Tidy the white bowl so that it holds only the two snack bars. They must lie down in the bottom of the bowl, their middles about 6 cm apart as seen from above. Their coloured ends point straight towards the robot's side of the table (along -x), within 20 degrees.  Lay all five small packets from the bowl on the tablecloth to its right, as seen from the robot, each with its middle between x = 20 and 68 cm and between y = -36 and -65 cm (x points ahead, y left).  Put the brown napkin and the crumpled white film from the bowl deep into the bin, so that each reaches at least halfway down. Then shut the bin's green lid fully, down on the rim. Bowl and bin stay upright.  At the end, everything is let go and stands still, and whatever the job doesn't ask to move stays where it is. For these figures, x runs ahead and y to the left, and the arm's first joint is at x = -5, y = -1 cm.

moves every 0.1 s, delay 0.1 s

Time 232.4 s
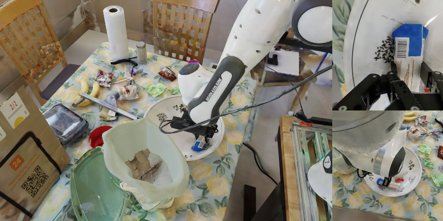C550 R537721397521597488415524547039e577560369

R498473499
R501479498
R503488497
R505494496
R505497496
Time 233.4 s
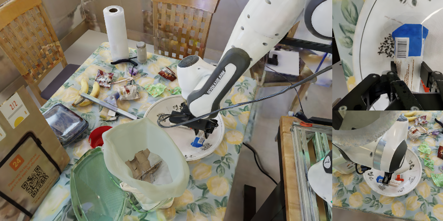C550 R536715397521597487415525547039e580556367

hold
hold
hold
hold
hold
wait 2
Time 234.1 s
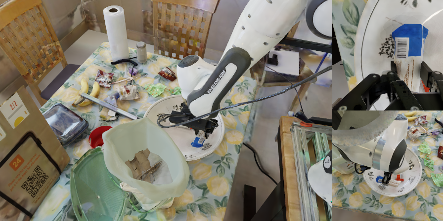C550 R536714396521597487415525547039e580556367

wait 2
R489501505501494504490
R479501508502488509490
R466501512503482514490
R459502513504479517490
R458503513504478517490
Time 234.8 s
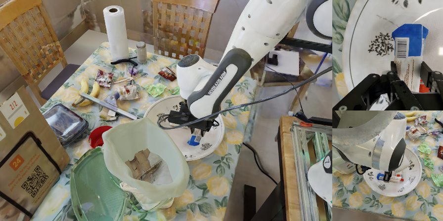C550 R530713399515599493409517539039e580556366

R461504512504478515490
R472507509503483511490
R483508507501469507490
R490509505499454505490
R493508504498442503490
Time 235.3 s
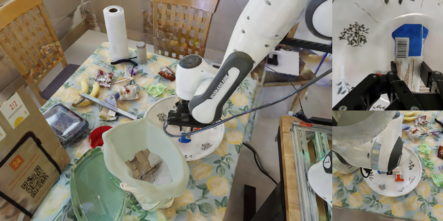C550 R520712402503600500401503510039e580556367

R494508504498436503490
R494507504498434502490
R493507503497433502490
R492507502497432502490
R492507502497432502490
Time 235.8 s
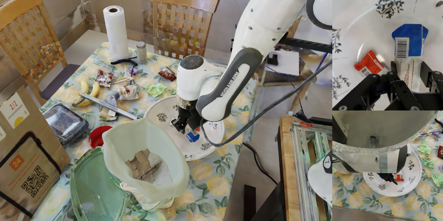C550 R520713403503600501424503435039e584557374

R492511502497445502490
R491515502497458502490
R490519502497474502490
R489521501497484502490
R488521501497491502490
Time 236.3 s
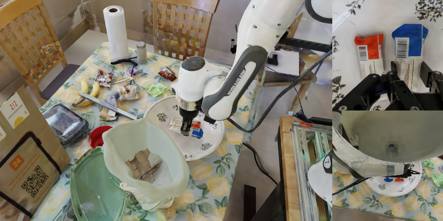C550 R520715403503600501472502404039e586559380

R488516502498494503490
R488515503498496503490
R488514503498497503490
R489515504499498503490
R489513504499498503490
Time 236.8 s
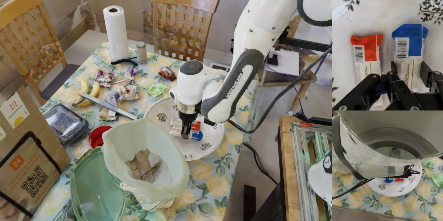C550 R520719402504600500477501403039e584562382

R489514504499498503490
R489513504499498503490
R489512504499498504490
R489510504499498504490
R490509505499498503490
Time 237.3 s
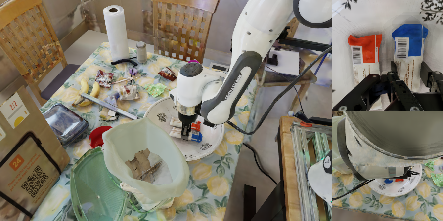C550 R520721402503600500477500403039e583563383

R490507505500498503490
R490507505500498503490
R492506504
R495505502
R497503501
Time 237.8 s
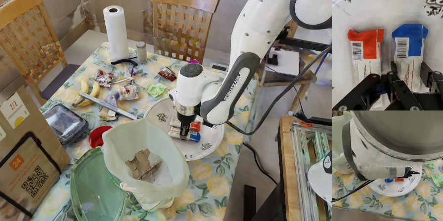C550 R518723403501600500479500402039e583565384

R498501500
hold
hold
hold
hold
R501499499500500500514
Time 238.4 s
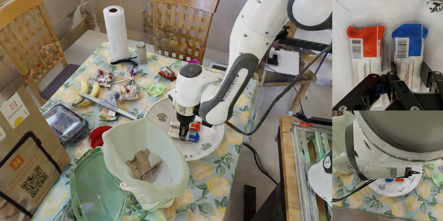C550 R517723403500600500479500402039e582566384

R501499500500501500512
R501499500500501500512
R501499500500501500505
hold
hold
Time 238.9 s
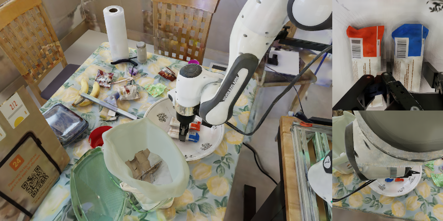C550 R517723403500600500479500402052e582566384

hold
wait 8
R501484499
R501468499
R504450488501494501500
R509436477503488502500
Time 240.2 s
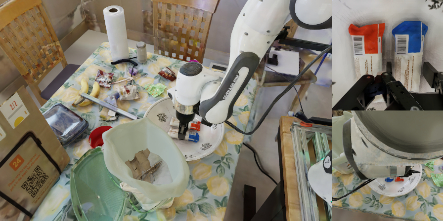C550 R516720404499600500478500402051e584563382

R517432464505482503500
R523433456507478504500
R525436451509475505500
R524440450510474506500
R522444450511474506506
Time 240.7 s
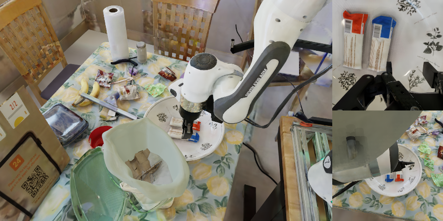C550 R516698389491599506498505400051e594547369

R519447450512473506506
R515450450514473506511
R512453449515474506506
R508460453515476506511
R505465457515478505506
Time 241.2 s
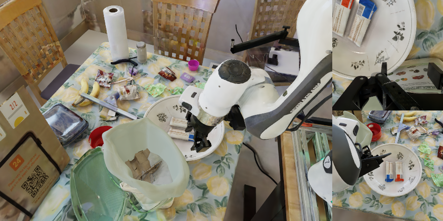C550 R519681367480597514527519406064e608536348

R503472466513482505506
R499477466512483505508
R495479464512483505507
R494483467511485504505
R490485465512485505508
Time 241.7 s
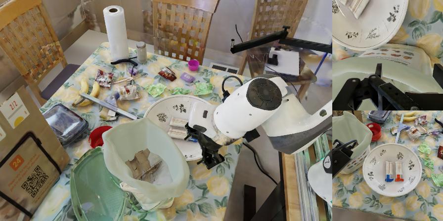C550 R518671352470593522546535418078e618533334

R486487463513485505508
R485489468512487504506
R479490469512487505500
R473491470514486505500
R472493473513488505500
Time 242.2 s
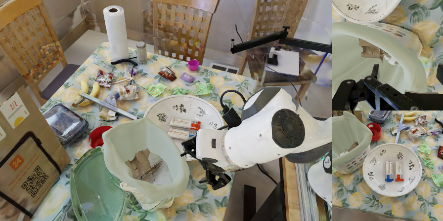C550 R515668336460588527558547434086e620534327

R467496471513488505500
R462499468512487505500
R461501467510488504500
R456505464508488504500
R452508463507488504500
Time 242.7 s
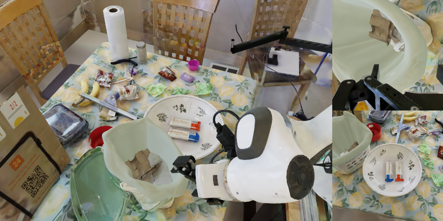C550 R507668326450579537565562456086e613535330

R451511461506488504500e425527569
R450516461506489503500e423535558
R449520464506490503500
R449523466508490503500
R448525470508490503500
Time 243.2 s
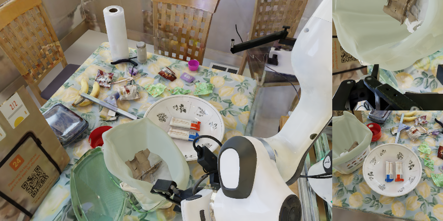C550 R493671315440571538567570474086e594542347

R447526472509491502500
R446526475510491502500
R445526477510491502500
R447526480510492502500
R451524484509493502500
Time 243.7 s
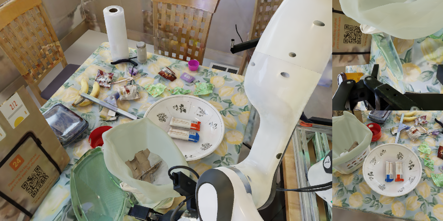C550 R479679306433564538566574491086e576555350

R459518489507495502500
R464514491507496502500
R467510494506497502500
R470508495506497502500
R472506496505498502500
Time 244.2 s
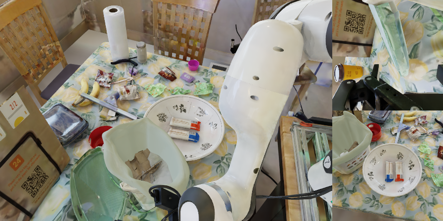C550 R469686302430561537566575500086e566565349

R477504498504499502500
R479503499504499502500
R480503499504499502500
R479503500504499502500
R479503499505499502500
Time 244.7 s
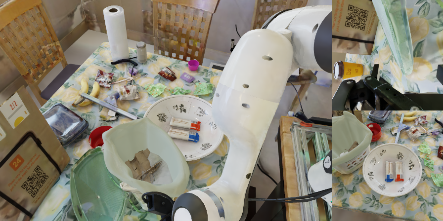C550 R465688300429559537565576503086e563568348

R479503500505499502500
R481502500504499502500
R484501501503499501500
R486500502503500501500
R487499503
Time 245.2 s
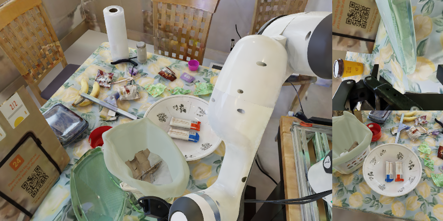C550 R463689299428558537565576505086e562571347

R487498503
R487498503
R489499502
R493500501
R497501500
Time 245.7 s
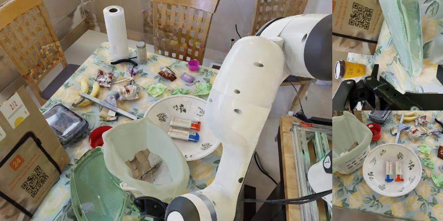C550 R460689300428557539564576507086e561572347

hold
hold
hold
R500498500
R500498500
R501498500
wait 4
R495503503
R488508506
R484512508
